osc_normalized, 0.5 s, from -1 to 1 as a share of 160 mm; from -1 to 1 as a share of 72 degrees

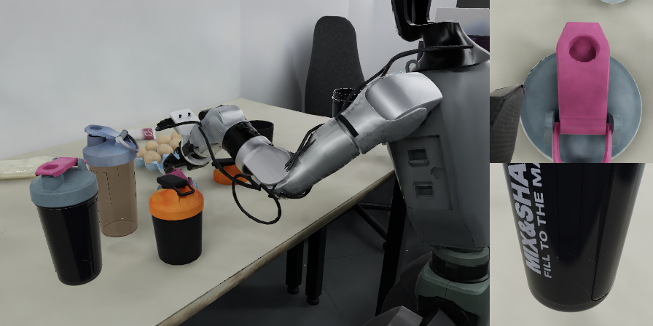R 285 -344 59, 99 15 -4, 15 -99 -1, 82. L 424 197 80, 78 -18 -59, -21 -98 2, 65. Camera -230 706 411, 63 -68 -37, -73 -68 0

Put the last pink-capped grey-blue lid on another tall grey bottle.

[0.289, 0.035, -0.037, 0.005, 0.002, 0.045, -1.00, 0.204, -0.035, -0.160, 0.000, 0.000, 0.000, -0.54]
